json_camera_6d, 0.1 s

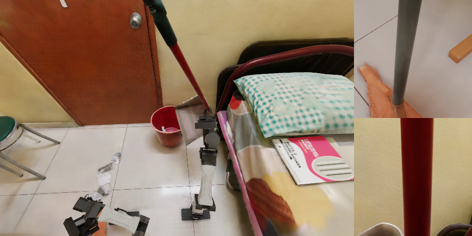R 167 -50 756, -2 -98 21, 94 -9 -33, 16. L -489 618 773, -51 86 9, -76 -50 43, 58. Camera 1209, 0 -63 -78
{"right": {"position": [0.167, -0.050, 0.756], "rotation": [-0.342, -0.189, -0.921, 0.940, -0.092, -0.330], "gripper": 0.016}, "left": {"position": [-0.489, 0.618, 0.773], "rotation": [-0.409, -0.148, -0.900, -0.757, -0.496, 0.425], "gripper": 0.058}}

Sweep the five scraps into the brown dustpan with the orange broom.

{"right": {"position": [0.181, -0.002, 0.786], "rotation": [-0.189, -0.372, -0.909, 0.981, -0.115, -0.157], "gripper": 0.000}, "left": {"position": [-0.488, 0.613, 0.784], "rotation": [-0.445, -0.104, -0.890, -0.734, -0.528, 0.428], "gripper": 0.058}}
